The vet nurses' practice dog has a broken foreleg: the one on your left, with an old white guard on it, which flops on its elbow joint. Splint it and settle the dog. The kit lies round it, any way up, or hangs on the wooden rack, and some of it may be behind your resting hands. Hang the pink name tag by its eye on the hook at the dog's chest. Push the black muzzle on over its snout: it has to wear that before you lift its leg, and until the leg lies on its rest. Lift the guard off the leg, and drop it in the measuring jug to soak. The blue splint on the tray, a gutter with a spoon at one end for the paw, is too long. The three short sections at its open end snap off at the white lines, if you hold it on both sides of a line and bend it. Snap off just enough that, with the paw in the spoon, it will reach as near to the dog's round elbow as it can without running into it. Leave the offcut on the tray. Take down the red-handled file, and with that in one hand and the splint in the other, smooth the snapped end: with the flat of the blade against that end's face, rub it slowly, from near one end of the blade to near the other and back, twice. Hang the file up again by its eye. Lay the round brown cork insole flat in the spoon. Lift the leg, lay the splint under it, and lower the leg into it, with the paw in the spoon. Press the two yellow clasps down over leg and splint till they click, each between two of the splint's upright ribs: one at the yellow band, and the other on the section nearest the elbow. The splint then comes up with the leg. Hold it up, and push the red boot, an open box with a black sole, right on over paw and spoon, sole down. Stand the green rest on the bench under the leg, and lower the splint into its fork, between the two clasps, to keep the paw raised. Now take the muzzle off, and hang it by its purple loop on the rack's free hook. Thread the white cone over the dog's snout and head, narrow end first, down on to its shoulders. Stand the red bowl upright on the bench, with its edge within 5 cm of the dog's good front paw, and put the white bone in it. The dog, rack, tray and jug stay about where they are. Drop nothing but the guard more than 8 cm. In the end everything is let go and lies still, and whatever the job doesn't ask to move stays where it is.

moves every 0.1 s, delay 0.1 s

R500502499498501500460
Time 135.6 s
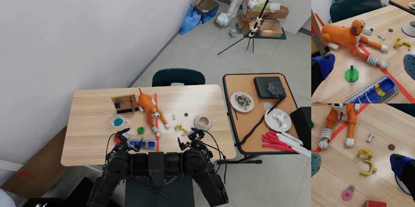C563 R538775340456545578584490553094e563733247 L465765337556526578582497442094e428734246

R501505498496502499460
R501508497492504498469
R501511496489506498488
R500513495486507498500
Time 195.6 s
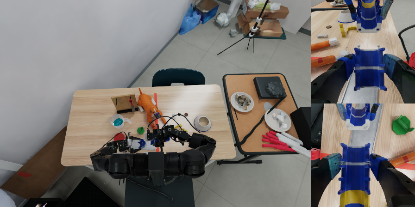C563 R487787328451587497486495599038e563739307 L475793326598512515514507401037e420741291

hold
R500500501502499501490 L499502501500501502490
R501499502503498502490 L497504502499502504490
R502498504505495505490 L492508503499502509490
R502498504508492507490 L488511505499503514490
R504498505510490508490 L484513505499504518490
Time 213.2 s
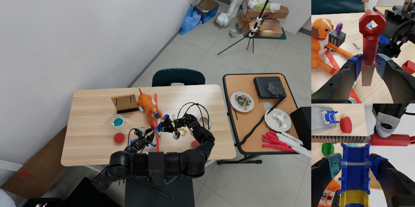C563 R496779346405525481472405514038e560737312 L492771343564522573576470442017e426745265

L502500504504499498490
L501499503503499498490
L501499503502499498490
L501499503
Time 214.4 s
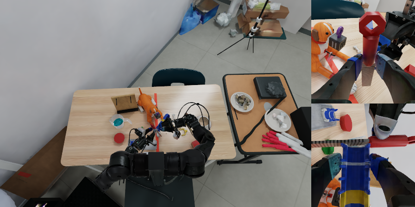C563 R497779347405526483472405514038e560737312 L492771345564517575576470442017e427746265

L500499500
hold
L499497500
L499496500
L499495500
L499495500
L498494500501500499490
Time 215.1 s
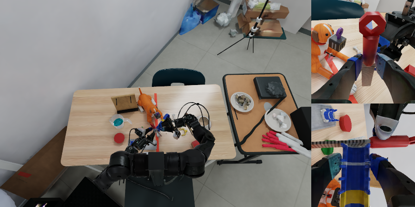C563 R497779346405525482472405514038e560737312 L492770345564517575576471442017e427746265

L497493500
L496491501
L496490501502499499490
L496490501
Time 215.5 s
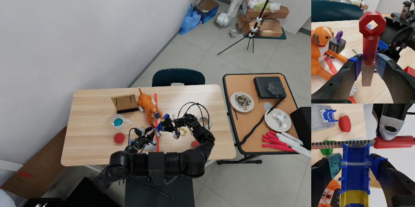C563 R497778346405525482473405514038e560737312 L492768345564515575575471441017e426746265

L496490501
L496489502
L496489502
L495489502502499499490
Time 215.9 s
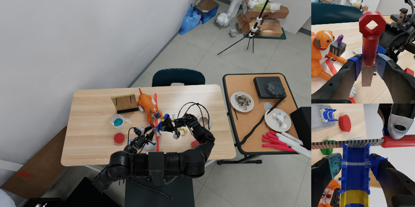C563 R497779347405525483473405514038e560737312 L491766345564515575575471441017e425745265

L495488502
L495488502
L496488503502499498490
L496489502
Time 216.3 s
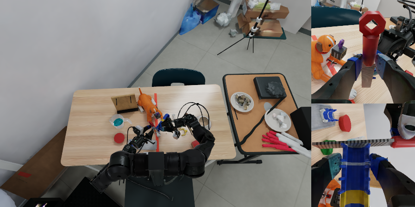C563 R497779347405525482473405514038e560737312 L490762346564514576576471441017e424744265

L495488502
L495487502
L496488502
L496488502
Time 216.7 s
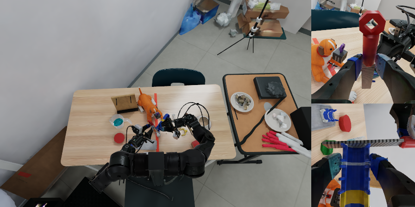C563 R497779346405525482473405514038e560737312 L489759346564513576575470441017e423743265

L496488502502499499490
L496488502
L496489502
L496488502
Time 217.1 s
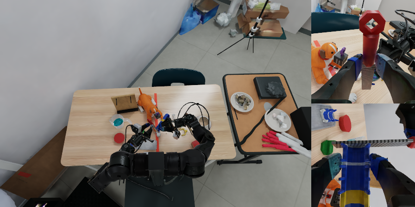C563 R497779346405525482473405514038e560737312 L488756347564512576576470442017e422742265

L496488502502499499490
L496489501
L496491501
L497492501
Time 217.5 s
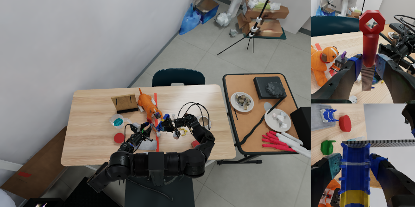C563 R497779346405525482472405514038e560737312 L487752347563510577576471442017e422742265

L497494501
L498496501
L498498500
L498498500
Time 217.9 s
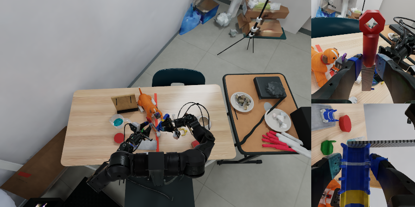C563 R497779346405525482472405514038e560737312 L487751348563510577576471442017e421741265

L498498500
L498498500
hold
hold
hold
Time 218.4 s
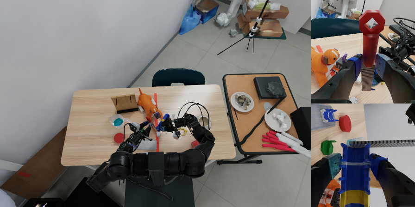C563 R497779346405525482472405514038e560737312 L487751348563510577576471442017e421741265

hold
L500500500501500499490
L500501500
L501503500
L501503500501500499490
L502505500
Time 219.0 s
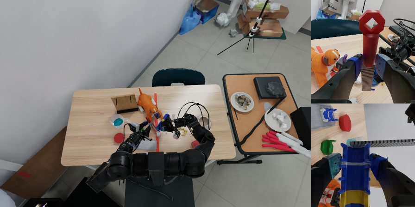C563 R497779347405525483472405514038e560737312 L486751348563508577576471441017e421741265

L502506499502499499490
L503507499
L503508499500499498490
L503508499
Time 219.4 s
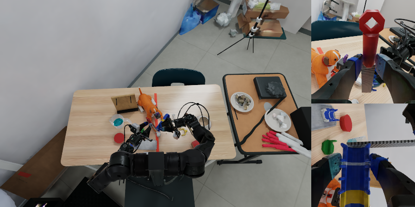C563 R497779346405526482472405514038e560737312 L486753348562506578576471442017e422742264

L504508498
L504509497501501499490
L505509497
L505510498
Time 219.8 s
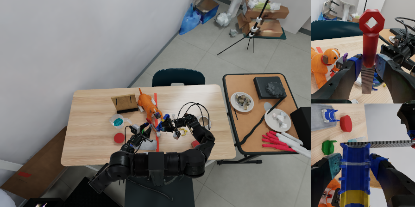C563 R497779346405525482472405514038e560737312 L487756347562504579576471442017e423743264

L505510498
L505510498
L505510498
L505510497500500499490
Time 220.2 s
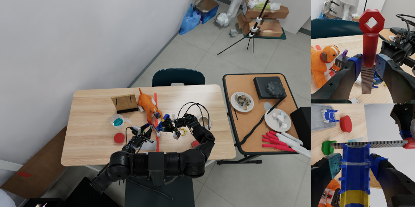C563 R497779346405525482472405514038e560737312 L488759347562504579576471442017e425744264

L505510497
L506511497
L506511497
L505511498
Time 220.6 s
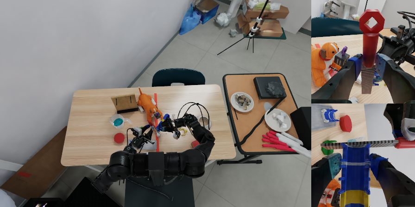C563 R497779346405525482472405514038e560737312 L489762346561503579576471442017e426745264

L505510498500501499490
L505510497
L506510497
L506510497500501500490
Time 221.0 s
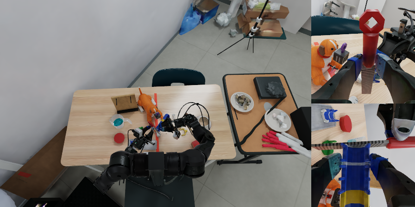C563 R497779346405525482472405514038e560737312 L490765346561502579576471442017e428746264

L506511497
L505508498
L505507498500501499490
L505507497
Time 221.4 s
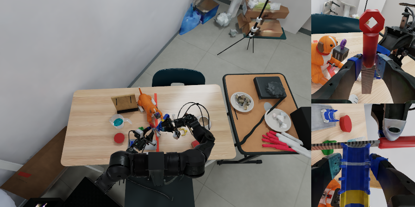C563 R497779346405525482472405514038e560737312 L490767346561501579576471442017e429747264

L506507497
L505507497
L505507498
L505507498
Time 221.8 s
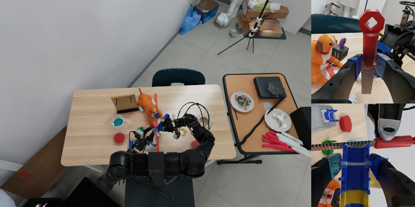C563 R497779346405525482472405514038e560737312 L491769346561501580576471442017e430748264

L505505498
L504503497
L504502498
L504502498
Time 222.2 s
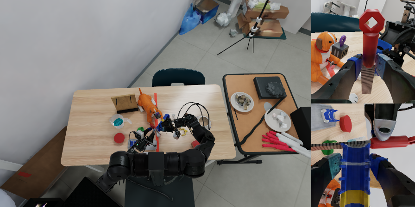C563 R497779346405525482472405514038e560737312 L491771346561501580576471442017e431748264

L504502498
L504502498
L503502498
L502501499
hold
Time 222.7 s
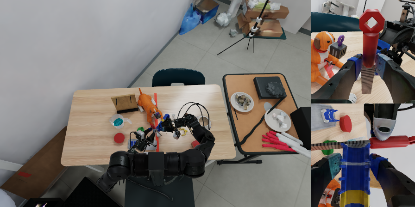C563 R497779346405525482472405514038e560737312 L492771345561501579576471442017e431748265

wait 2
L500500500
hold
L500499500
L499498500
L498496500
L498494501
L497492501501499499490
L496491502
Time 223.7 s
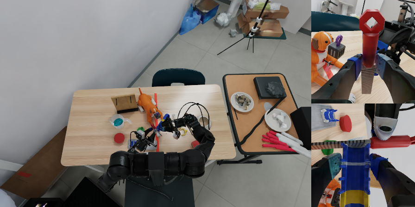C563 R497779346405525482472405514038e560737312 L493770345562502578575471441017e431748264

L495490502502498499490
L494490503502498499490
L494489503502498499490
L494489504502498499490
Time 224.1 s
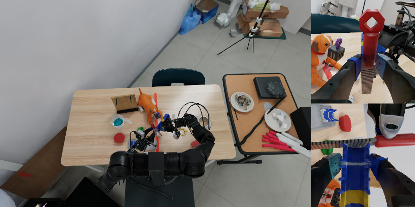C563 R497779347405525483473405514038e560737312 L492768345562501579575470441017e430748264

L494488503502499498490
L494487504503499498490
L494486504503498499490
L494486504502498499490
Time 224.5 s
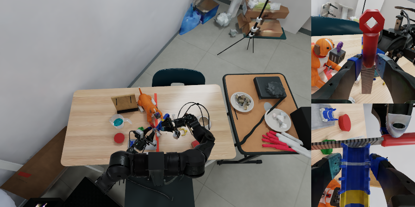C563 R497778347405525483473405514038e560737312 L491765345562500579575471441017e429747264

L494485504502498498490
L493484504503498498490
L493484504503498498490
L494484505503498498490
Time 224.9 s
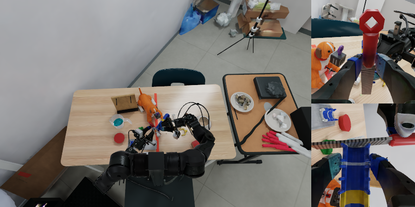C563 R497778347405525483473405514038e560737312 L490762345561499579575470441017e428746263

L494484505503498498490
L493483505504498498490
L493483504504498498490
L494484504503498498490
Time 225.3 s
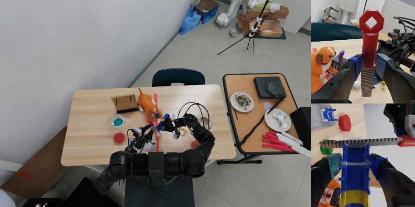C563 R497778347405525483473405514038e560737312 L489759346561497579575471441017e427745263

L494484504502498498490
L494484504503498498490
L494485503503499499490
L494486503
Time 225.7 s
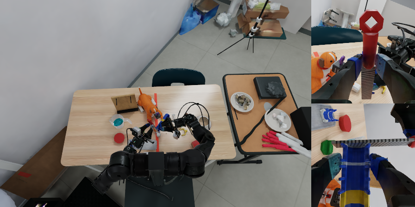C563 R497779346405525482472405514038e560737312 L488755347560495580575470441017e426745263

L494487503502498499490
L495489503502498498490
L495490503
L495491503
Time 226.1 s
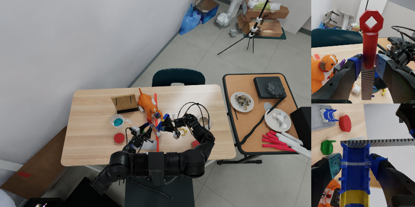C563 R497779346405525482472405514038e560737312 L488753347560495580575470442017e425744263

L496492502
L497494502
L497494502
L497494502
L497494502
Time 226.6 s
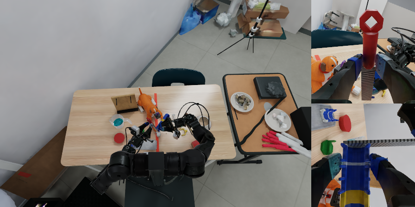C563 R497779347405525482472405514038e560737312 L487752347560494580575470442017e425744263

L497496501
L498497501
L499498501
hold
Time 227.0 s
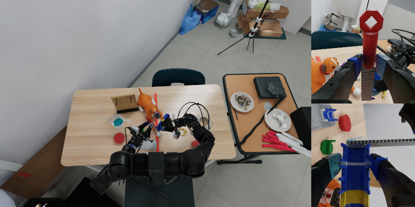C563 R497778347405525483473405514038e560737312 L487751348559493580576470442017e425744263

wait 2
L500500500
L500501500501500500490
L501503500502499499490
L501505499
L503507499501500499490
L503509499
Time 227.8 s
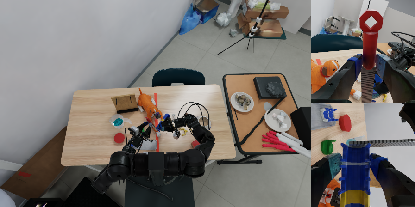C563 R497779347405525483472405514038e560737312 L486750348558489581576471441017e426744263

L503511499500500500490
L504512498
L505512498
L505512498
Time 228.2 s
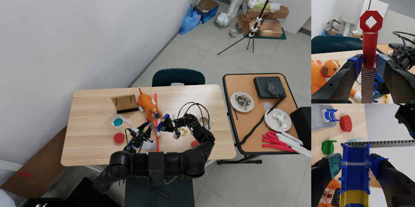C563 R497779346405526482472405514038e560737312 L486753348557487581576472442017e427745263

L505512497499501500490
L506513497
L506513497
L506513497499501500490
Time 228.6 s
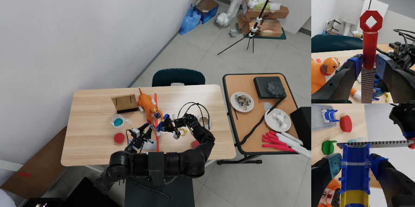C563 R497779346405525482472405514038e560737312 L487756347557487581576472442017e428746263

L506513497
L506514497
L506514496
L506514496499501500490
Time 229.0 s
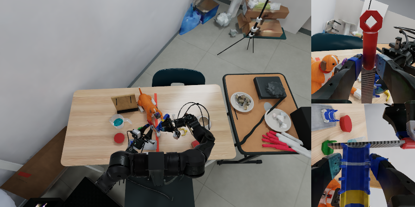C563 R497779346405525482472405514038e560737312 L488759347556485581576472442017e430747264

L507514496
L507514497
L507514497
L506514496499501500490
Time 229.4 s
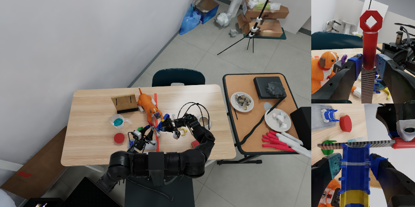C563 R497779346405525482472405514038e560737312 L489762347556485581576472442017e432749264

L507514496
L507514496
L507513496
L506510497
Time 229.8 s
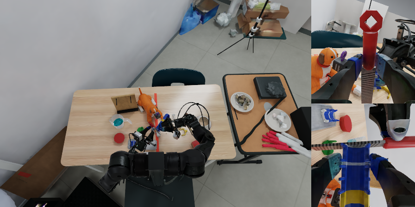C563 R497779346405525482472405514038e560737312 L490766346556484581576472442017e433750265

L506510497
L506511497499501500490
L506511496
L506510496
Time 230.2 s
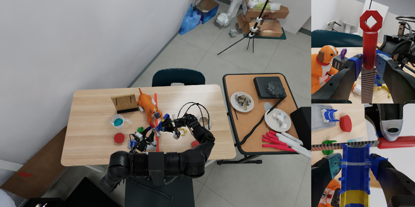C563 R497779346405525482472405514038e560737312 L490768346555483582577471442017e435750265

L506510496
L506510497
L506509497
L505507497
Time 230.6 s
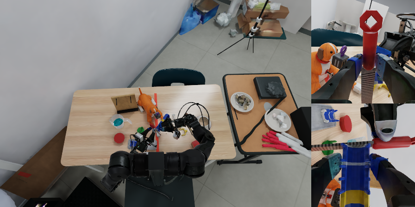C563 R497779346405525482472405514038e560737312 L491769346555483582577471442017e435751265

L505506496
L505505496
L505505496
L505505496
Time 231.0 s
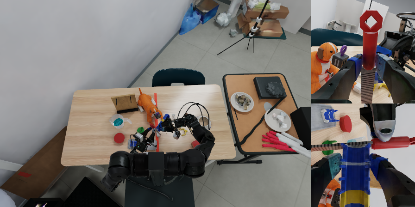C563 R497779346405525482472405514038e560737312 L491769346555483582576472442017e436751265

L504505497
L502504498
L501502499
hold
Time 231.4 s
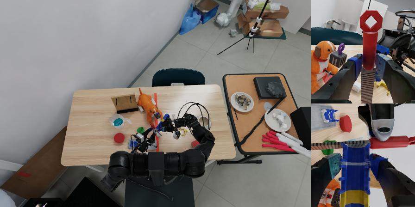C563 R497779346405525482472405514038e560737312 L492770345556484581576471442017e436751265

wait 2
L501501500500500499490
L500499501
L501499501501499499490
L500497501
L500495502
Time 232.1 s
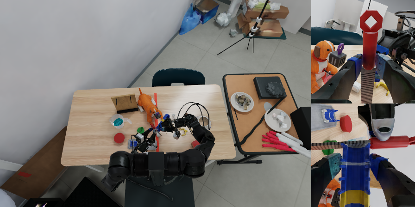C563 R497779346405526482472405514038e560737312 L492770345556483581576471442017e436751265

L499495502
L498493502502500499490
L497491502
L496489502
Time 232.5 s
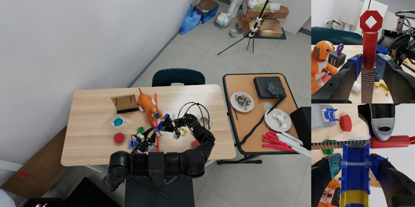C563 R497779347405525483472405514038e560737312 L493769345556483581576471441017e436751265

L496488503
L495487503
L494487504502498499490
L494486504502498499490
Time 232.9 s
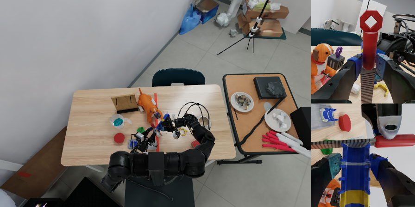C563 R497778347405525483473405514038e560737312 L492767345557484581575470441017e435750265

L494486504502498499490
L493485505503498498490
L493485505503499498490
L493484505503499499490
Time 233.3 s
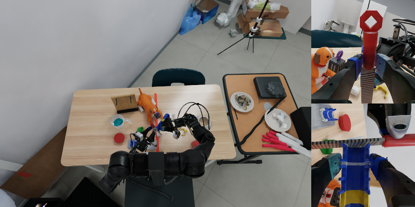C563 R497778347405525483473405514038e560737312 L491764346557483581575470441017e433749264

L494483505503498499490
L494483505503498498490
L493483505503498498490
L493483505503498498490
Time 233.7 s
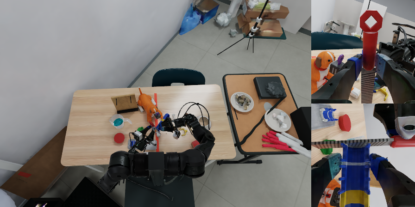C563 R497778347405525483473405514038e560737312 L490761346556483581575471441017e432749264

L494483504503498498490
L494484504502499499490
L493484504503499499490
L493484504503498499490
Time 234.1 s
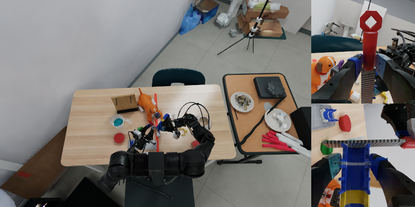C563 R497779347405525482472405514038e560737312 L489757347556482581575471441017e431748263

L494485504502498498490
L494485504502499498490
L494486504503499499490
L494487503503499499490
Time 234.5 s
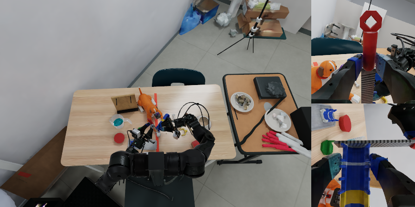C563 R497779347405525482472405514038e560737312 L488754347556482581575471441017e430747263

L495489503
L495490503
L496492503
L496493502
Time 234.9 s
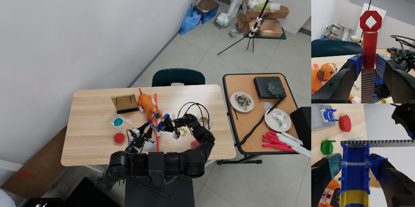C563 R497779347405525482472405514038e560737312 L488752348556481581575471441017e429747263

L496493502
L496493502
L496494503
L497495502
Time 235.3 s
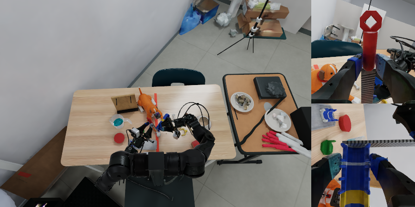C563 R497779347405525483473405514038e560737312 L487752348556481581575471441017e429747263

L498496502
L499497501
L499498501
hold
